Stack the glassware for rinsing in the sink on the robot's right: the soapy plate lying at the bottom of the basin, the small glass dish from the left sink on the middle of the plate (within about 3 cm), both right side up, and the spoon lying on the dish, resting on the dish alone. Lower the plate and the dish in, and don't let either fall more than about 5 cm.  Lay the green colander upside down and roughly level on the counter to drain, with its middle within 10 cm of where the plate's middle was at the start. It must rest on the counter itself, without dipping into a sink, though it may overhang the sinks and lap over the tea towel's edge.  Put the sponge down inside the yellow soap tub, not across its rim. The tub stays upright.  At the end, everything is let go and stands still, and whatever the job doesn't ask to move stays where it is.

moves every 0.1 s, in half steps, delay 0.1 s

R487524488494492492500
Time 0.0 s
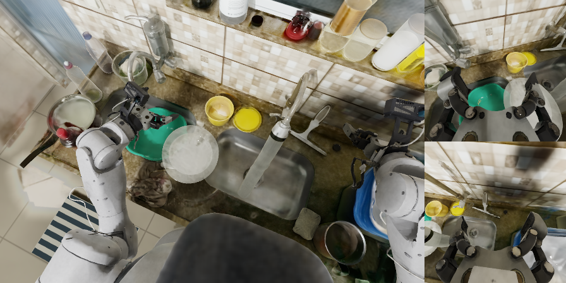C570 R602639311520557580597501475121e613650202 L462665345561525575577503437121e426696235

R473550476487486484500
R473554476487486484500
R474552474487486484500e515478463
R473556470486484482500e517470463
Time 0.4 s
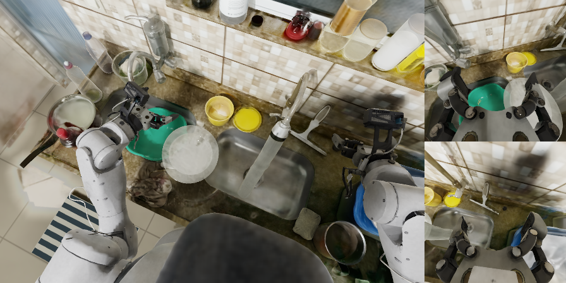C570 R597647307518561577598491484121e614651198 L462665345561525575577503437121e426696235

R482546473486488482500
R477548475486488482500
R472554473486484482500
R472550475488484486500e507482480
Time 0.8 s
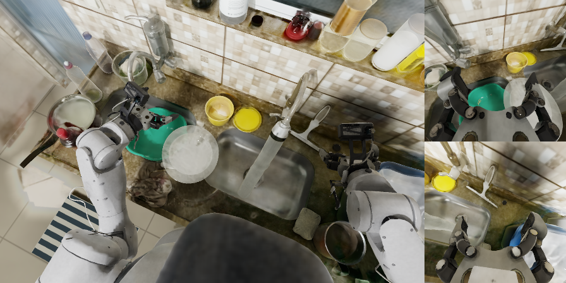C570 R592658301519566573597477496121e616647193 L462665345561525575577503437121e426696235

R476550473487486484500e508478482
R476552469485484478500
R479544474489486483500
R479544470487486484500
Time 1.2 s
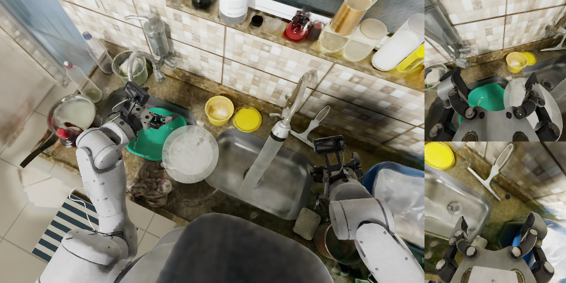C570 R586668296520570568593465509121e617645190 L462665345561525575577503437121e426696235

R479552463483482479500
R482540473488486486500e505484491
R485540469487486488500e506478489
R488544460481482484500
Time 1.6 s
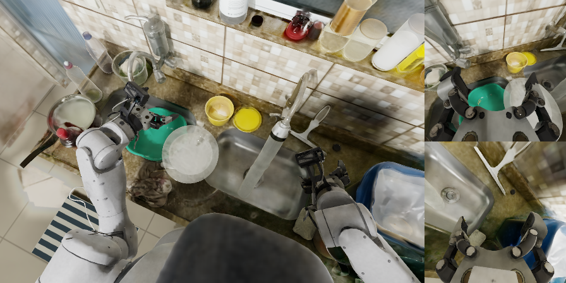C570 R583677290521574563587456523121e617644189 L462665345561525575577503437121e426696235

R485548452475478491500
R487544453471478499500
R496540452469480504500
R499538451469480504500e505478485
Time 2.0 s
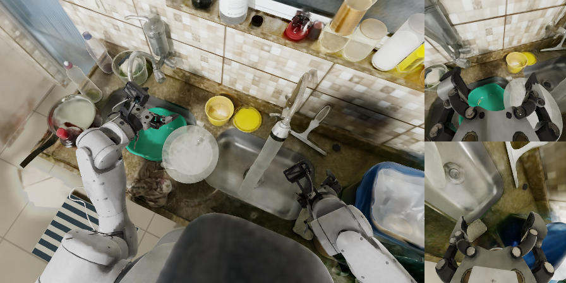C570 R579686280514585551580459545121e618642186 L462665345561525575577503437121e426696235

R506532450470482501500e505474485
R510526451470482501500
R510524451468480502500
R511526448470480501500
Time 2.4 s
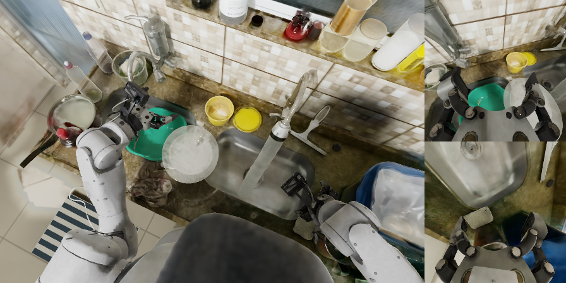C570 R579693269506595532572474565121e618639184 L462665345561525575577503437121e426696235

R509524453473484502500
R507522460477486503500e502480499
R507516469481488501500e503476501
R508506484489494500500
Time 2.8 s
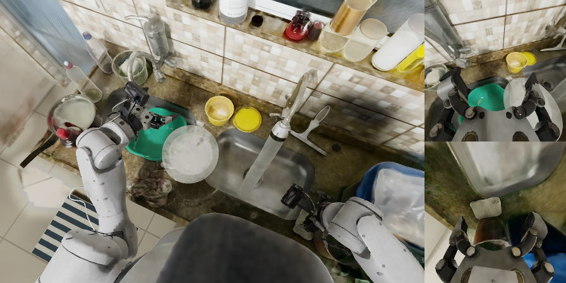C570 R581699258501599512562490578121e619637183 L462665345561525575577503437121e426696235

R506504489492496501500
R502508484492494501500
R502508484491494499500
R500508485492494501500e502478506
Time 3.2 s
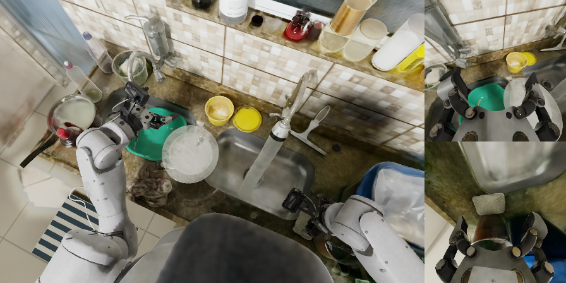C570 R581699256500600507560494580121e619635183 L462665345561525575577503437121e426696235

R499508487492494501500e502474506
R506502489493496499500
R504504490494494500500
R501504493494496500500
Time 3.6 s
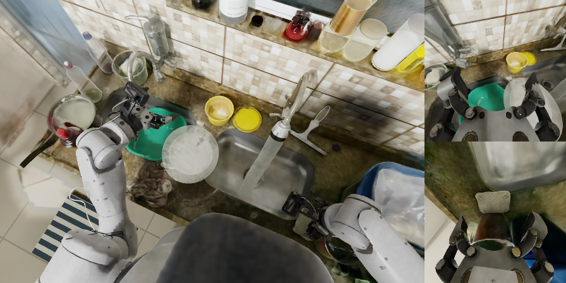C570 R582701253499600501556499583121e619632184 L462665345561525575577503437121e426696235

R501502497e500484504
Re501484502
hold
hold
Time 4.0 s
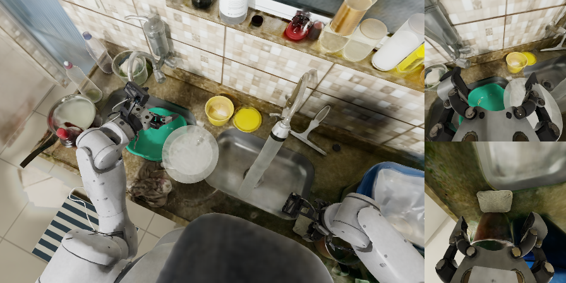C570 R582701252500600499555501583121e619631185 L462665345561525575577503437121e426696235

hold
hold
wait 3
R497524499500498500500
R497546497
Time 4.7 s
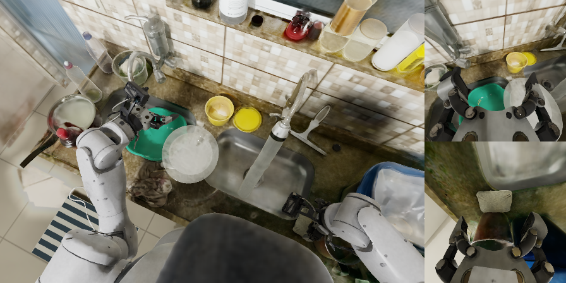C570 R582702253500600499555501583121e619631185 L462665345561525575577503437121e426696235

R496544491498498501500
R497534493
R498532496500498500500e500492504
R498530496e500488506
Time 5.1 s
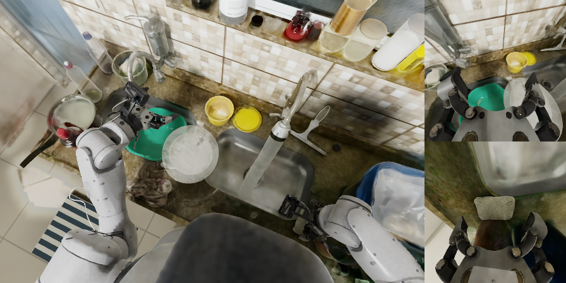C570 R581710252499600500554501584121e619633185 L462665345561525575577503437121e426696235

R502520499
R502516499
R501516497
R499516498
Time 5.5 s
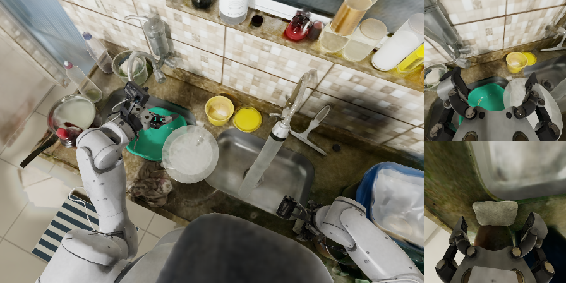C570 R581714252499600500554501584121e619632186 L462665345561525575577503437121e426696235

R500516500
R499516498e499488509
R501512497500498500460e500488506
R504502500499498498460
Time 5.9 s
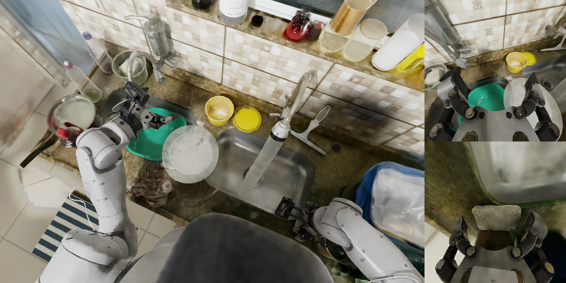C570 R581717252499600499554501584109e619631187 L462665345561525575577503437121e426696235

R503498501500500500464
R500500500500500500483
R500500500500500500491
R500500500500498500492
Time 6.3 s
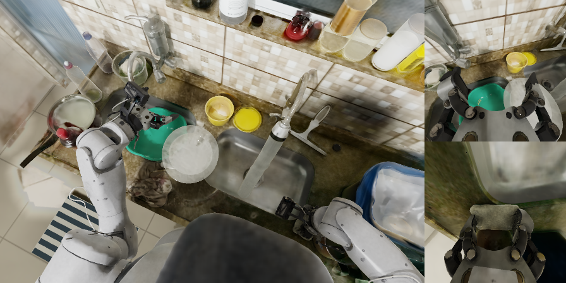C570 R581717252499600499554501584082e619631187 L462665345561525575577503437121e426696235

R500500500500498500492
hold
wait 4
R480488499500488500490
R461474501500476500490
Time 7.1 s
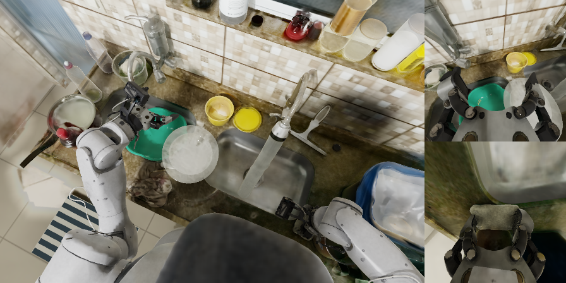C570 R580717252499600499552501586082e619630188 L462665345561525575577503437121e426696235

R441478498500468500490
R432490493502466499490
R428498488500464500490
R427500485500464500490e490482549
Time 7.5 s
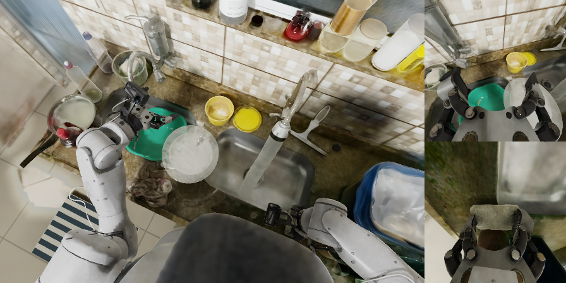C570 R570714251500600499532501595082e618629194 L462665345561525575577503437121e426696235

R427500486500464500490e485480554
R429498486500462500490
R428498488500464500490
R427500485500464500490
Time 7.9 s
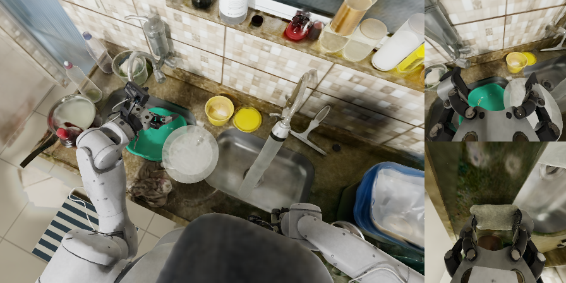C570 R554714248500600499505501600082e615627205 L462665345561525575577503437121e426696235

R446514490500472500490
R464526491498480501490e480498541
R484520493498492501532e488494524
R497506499499498498532
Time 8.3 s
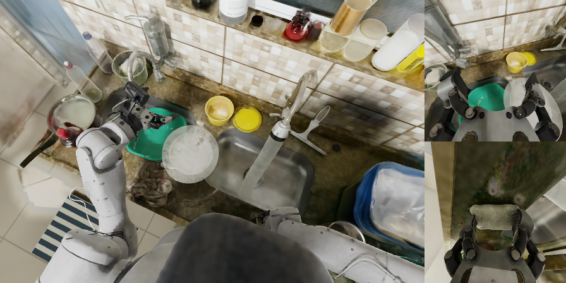C570 R546717246499600499490501600086e612627212 L462665345561525575577503437121e426696235

R501500502501500497522
R500498500500500500505
hold
hold
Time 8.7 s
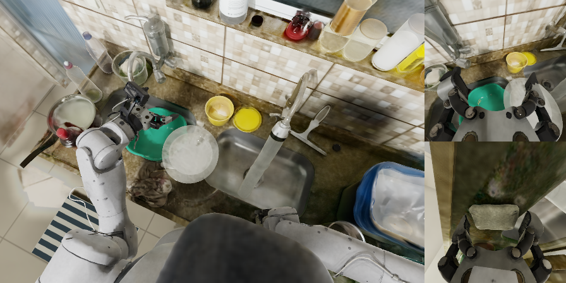C570 R546717246500600499490501599111e611626213 L462665345561525575577503437121e426696235

hold
R500476500
R500454500
R507444534
R514446561
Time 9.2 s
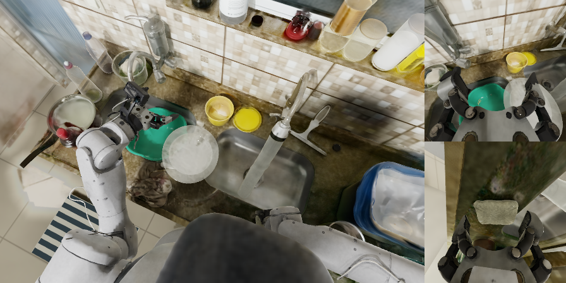C570 R546710247499600497489503599111e611623213 L462665345561525575577503437121e426696235

R512466549504544498500
R504488520503586497500e492476507
R501500502499596498500e494482507
R503500501499596498500
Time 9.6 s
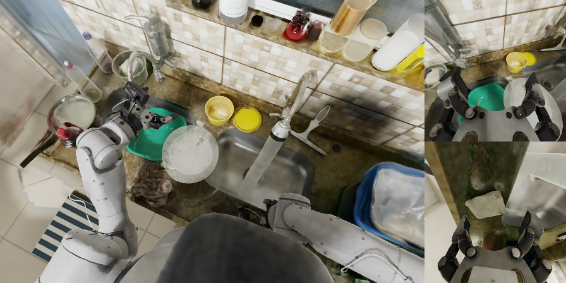C570 R547706253499600499540501592111e610619214 L462665345561525575577503437121e426696235

R503500501498598501500
R500500500498598501500
R499500503500598500500
R498500501500598500500
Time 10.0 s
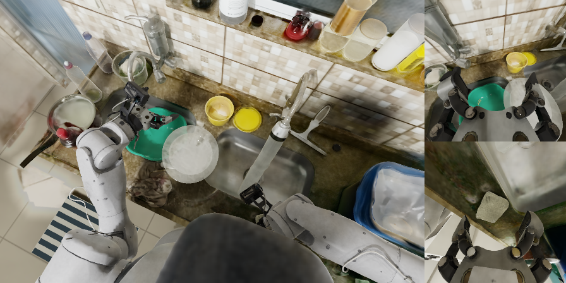C570 R547706253499600499588501548111e610620214 L462665345561525575577503437121e426696235

R497502499499554503500
R497502499499510503500
hold
hold
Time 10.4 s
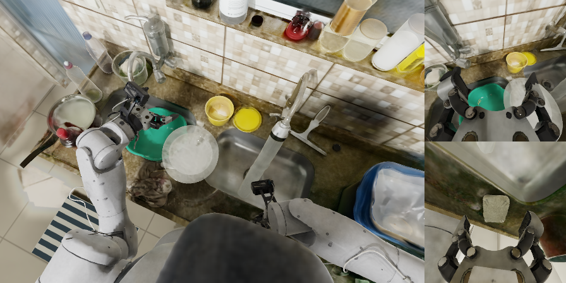C570 R546706254498600499598502518111e611623213 L462665345561525575577503437121e426696235

hold
R499518503500502500495
R496532502500502500495
R497536497
R497528497499498498500
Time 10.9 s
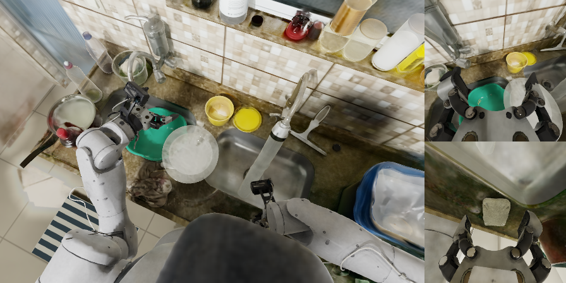C570 R546709254498600500599502517108e611625214 L462665345561525575577503437121e426696235

R499516498
R500514500
R501516502
R500518500
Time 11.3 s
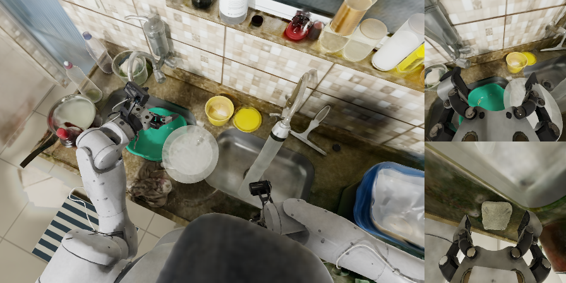C570 R546713254499600499598501517107e610626215 L462665345561525575577503437121e426696235

R499518498e495496509
R499516498e495496509
R502512499
R501506502500500500460
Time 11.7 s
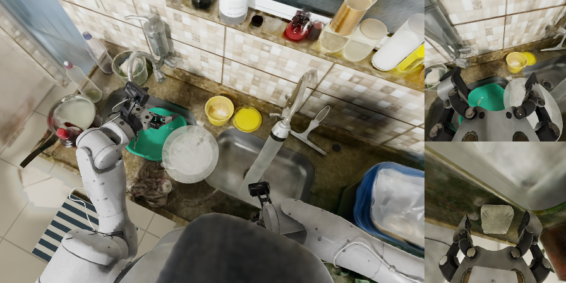C570 R545716254499600499598501517107e610627216 L462665345561525575577503437121e426696235

R500504500500500500460
R500502500500500500460
R498502501500500500460
R500502500500500500460
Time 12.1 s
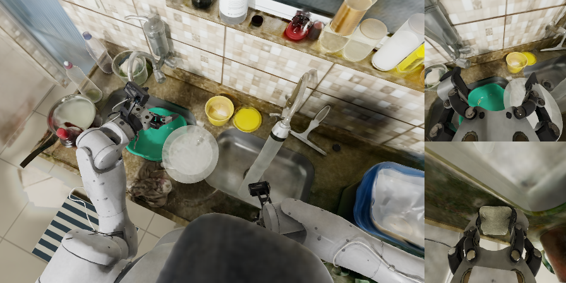C570 R545717254499600499598501517059e610627216 L462665345561525575577503437121e426696235

R500502500500500500460
R500500500500500500460
R500500500500500500460
hold
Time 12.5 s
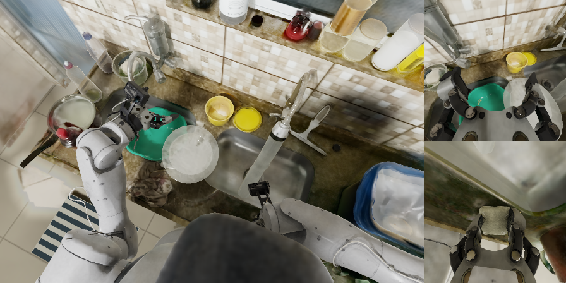C570 R545717254499600499598501517054e610626216 L462665345561525575577503437121e426696235

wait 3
R494458518507502501490
R491416536512504504490
R483428559518504506490
R476462568518504506490
R471482566513504505490
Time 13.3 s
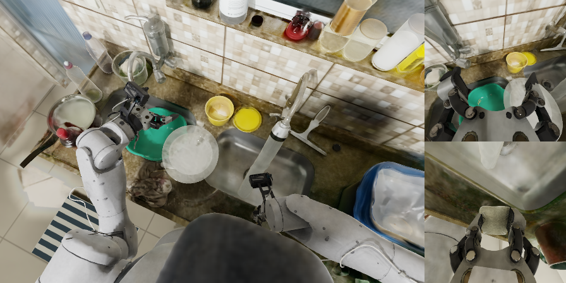C570 R543705262496600508599503515054e610623216 L462665345561525575577503437121e426696235

R479490543508502503490
R479492543508504503490
R473490556511504506490
R469488567514504507490
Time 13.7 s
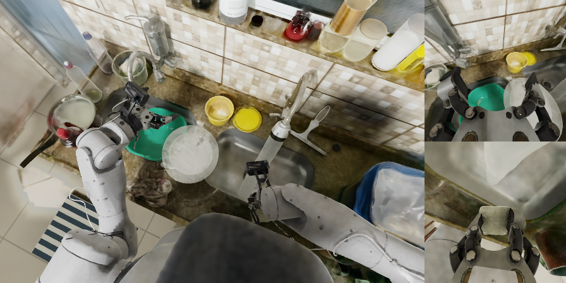C570 R538703273494599515599505512054e607624221 L462665345561525575577503437121e426696235

R478492541508502503490
R476494542508502503490e481494523
R472490557510504504490e477496529
R472488568515504505490
